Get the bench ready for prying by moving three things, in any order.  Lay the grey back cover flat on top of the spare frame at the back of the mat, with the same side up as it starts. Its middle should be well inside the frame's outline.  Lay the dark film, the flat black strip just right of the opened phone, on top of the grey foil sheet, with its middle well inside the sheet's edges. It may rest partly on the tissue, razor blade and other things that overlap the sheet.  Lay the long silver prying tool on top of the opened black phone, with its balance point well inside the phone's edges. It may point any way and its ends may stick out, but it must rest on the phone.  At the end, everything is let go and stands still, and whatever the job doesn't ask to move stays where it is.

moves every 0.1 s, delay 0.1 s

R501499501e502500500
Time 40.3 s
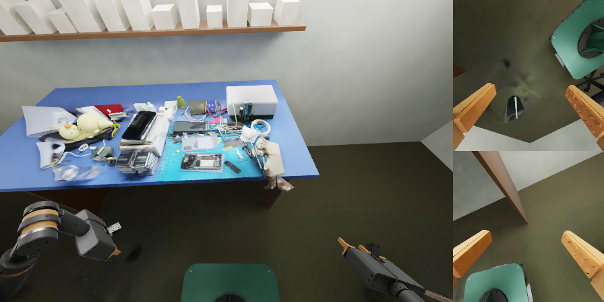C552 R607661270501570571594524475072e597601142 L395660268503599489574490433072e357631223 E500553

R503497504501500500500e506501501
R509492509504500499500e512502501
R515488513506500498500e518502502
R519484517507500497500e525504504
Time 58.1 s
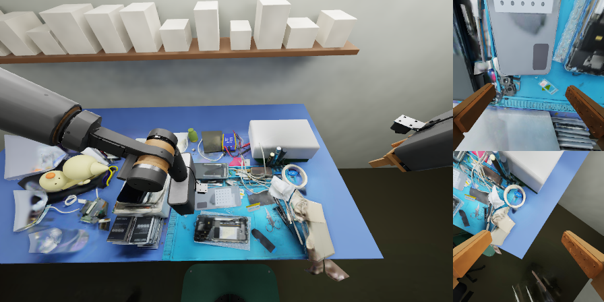C553 R582574300494596528588492547072e640475235 L470625293499600500508500400072e410507288 E500553

R443545530492514499500e429504576
R433553521491512500500e426516573
R426557510491511501500e426528566
R421560499492510502500e428536557
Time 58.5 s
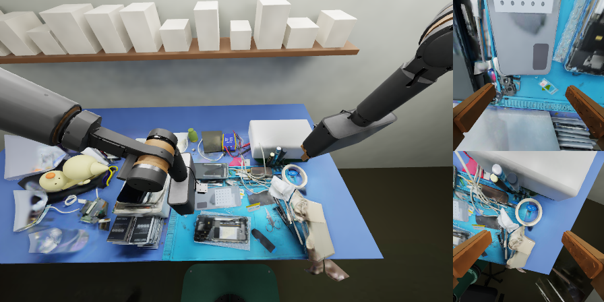C553 R553595310498599516596498526072e610480264 L470625293499600500508500400072e410507288 E500553

R419559486492508504500e432541546
R424553476491507504500e440541534
R431545471491506504500e448539525
R442535471493505504500e458533516
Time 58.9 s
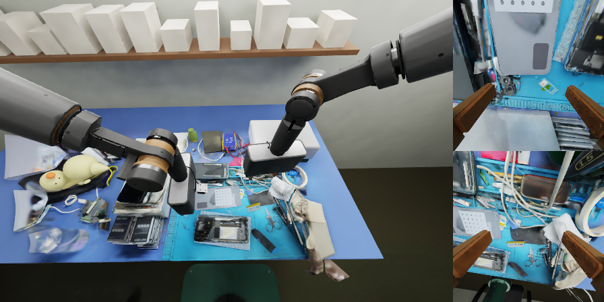C553 R520618302492600504599507514072e585495281 L470625293499600500508500400072e410507288 E500553

R457525475494504503500e470525509
R475514484496502502500e483515505
R491505494e494505502
R499501499
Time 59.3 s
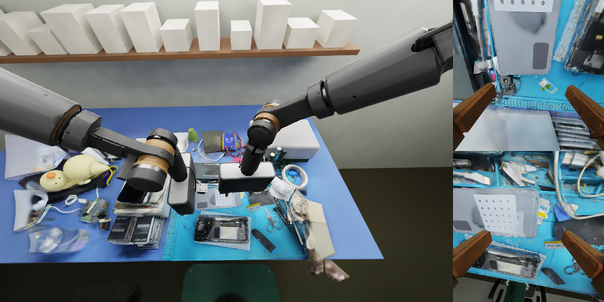C553 R508625295489599499599511509072e575503285 L470625293499600500508500400072e410507288 E500553

hold
hold
hold
R498503498500500500488 L499503499500500500460
R496506497500500500488 L497506498500500499460
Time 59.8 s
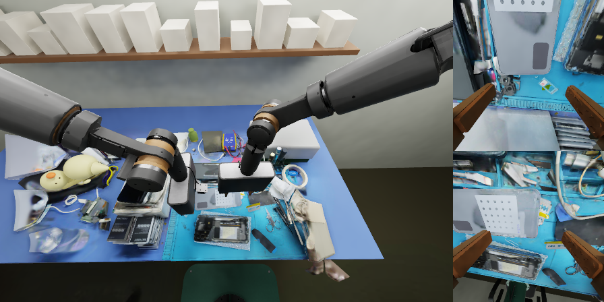C553 R508625295489599499599511509064e574504285 L471625293500600501508501400062e410507289 E500553

R496506497 L496506498500499500460
R496505498 L496506499500499500460
R497505498 L497505499500500500466
R497504498 L497505499499500500478
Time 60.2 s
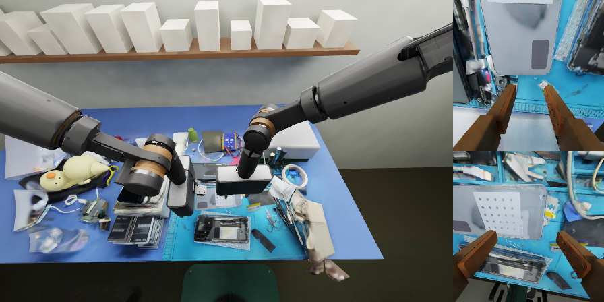C553 R506627294489599499599511509060e572505285 L469628292500600501508501400017e410508289 E500553

R497504498 L498504499500499500489
R498504499 L498504499
R498503499 L498503499
R499502499 L498502499
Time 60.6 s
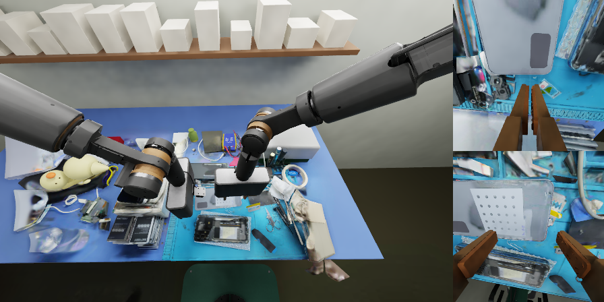C553 R505629293489599499599511509060e571506285 L468630291500600500509500400002e410508289 E500553

R499502499 L499502500
R500503499 L500503500
R500503500 L500503500
R500502500 L500502500
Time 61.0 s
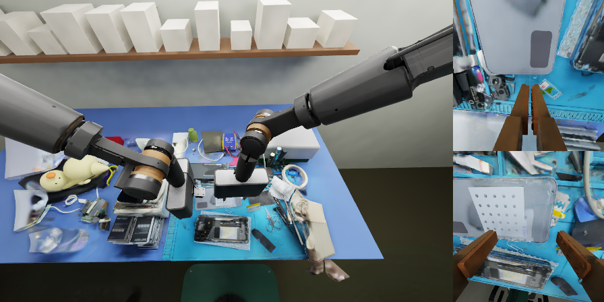C553 R505630293489599499599511509060e570507285 L468630291500600501509501400002e410508289 E500553

R500502500 L500502500
R500503500 L499503500
R500503500 L499503500
R499502500 L500502500
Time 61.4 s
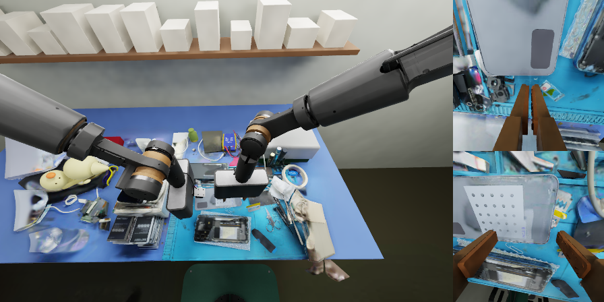C553 R505631293489599499599511509060e570507285 L468631292500600501509501400002e410509289 E500553

R500502500 L500502500
R500503500 L500503500
R500503500 L500503499
R500502500 L500502499
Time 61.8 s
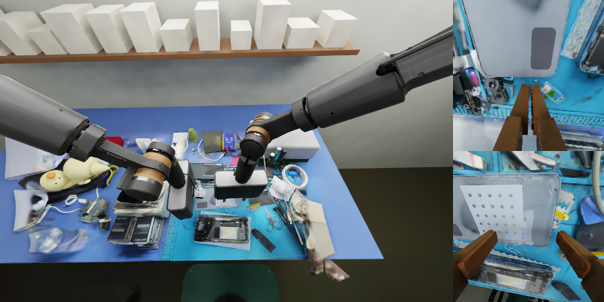C553 R505632293489599499599511509060e570508286 L468632291500600501509501400002e411509290 E500553

R500502500 L500502500
hold
hold
hold
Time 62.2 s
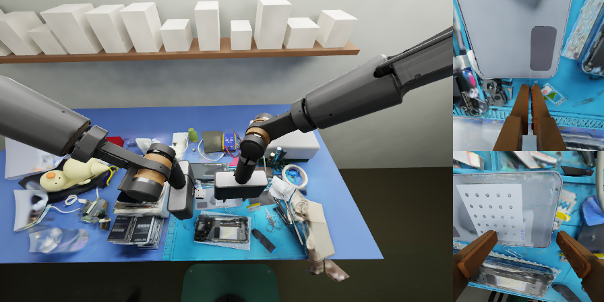C553 R505633293489599499599511509060e570508286 L468633291500600501509501400002e411510290 E500553

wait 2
R500501500 L499501501
R500501501 L498502501
L499501501
R499501501 L499501501
L499502501
R500501501 L499502501
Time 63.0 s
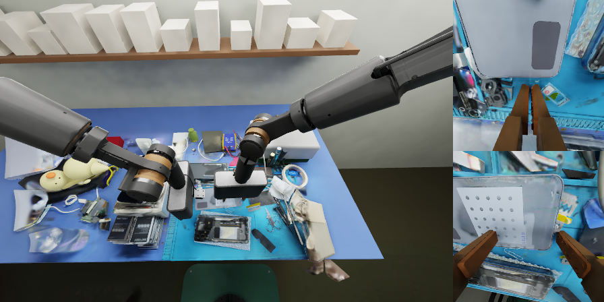C553 R504633294489599499599511509060e570509286 L467634292500600501509501400002e411510290 E500553

hold
R500501500 L499501500
R500501500
R500501500 L500501500
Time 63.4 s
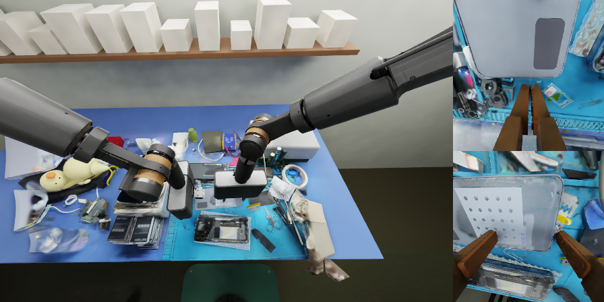C553 R505633294489599499599511509060e569509286 L467634292500600501509501400002e411510290 E500553

R499501500
R499502500 L500501500
hold
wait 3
R501500500501500500480 L501500500
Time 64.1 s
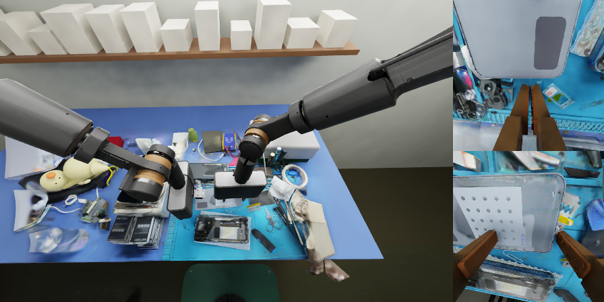C553 R504634294489599499599511508060e569509286 L467635292500600501509501400002e411511290 E500553

R501500500501500500480 L503500500
R500500500500499500489 L504501500
L503501500
L503500500
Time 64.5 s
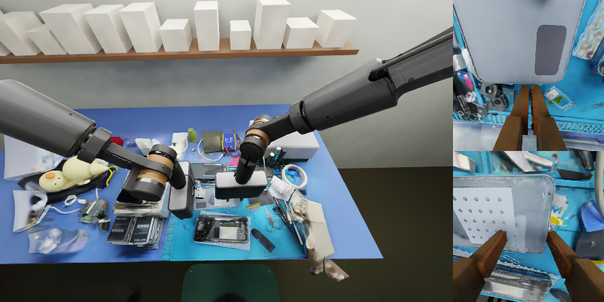C553 R505634294489599500599510509041e569509286 L467635292499600501510501400002e412511290 E500553

L504500500
L503500500
hold
R499499500 L501499500
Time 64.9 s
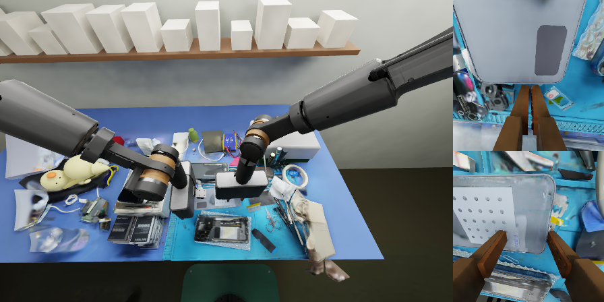C553 R506634294490599500599510509041e569509286 L468635292498600501510501400002e412511290 E500553

R499497500 L501497500
R499496499 L501497499
R499496500 L501497500
R498493500 L501493500
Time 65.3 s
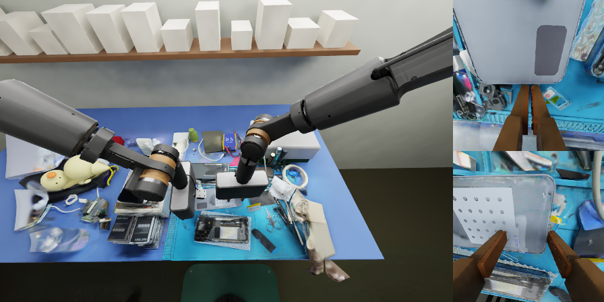C553 R506633294490600500599510510041e570508286 L468634292498600500510500400002e412511290 E500553

R498490500 L501490500
R499489500 L501489500
R499489500 L501489500
R498493500 L501494501
